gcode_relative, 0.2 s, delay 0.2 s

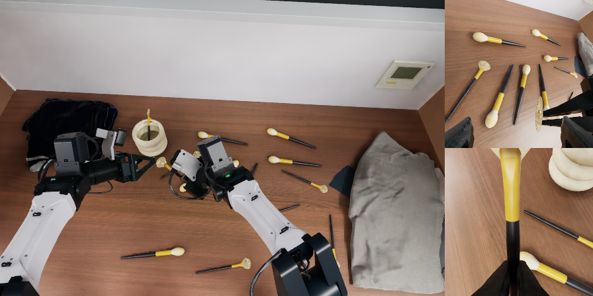R 369 62 142, 24 65 -72, 93 -36 -1, 7. L 389 166 209, 54 -69 -49, -36 -71 60, 63. Camera 65 -45 903, 47 0 -88, 5 -100 2

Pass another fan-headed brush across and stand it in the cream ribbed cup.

T1 G91 G1 X-0.5 Y-0.1 Z-0.4 A-0.1 B0.1 C0.0 S0.0
T2 G91 G1 X4.4 Y-8.8 Z-4.1 A0.1 B0.3 C0.1 S64.2
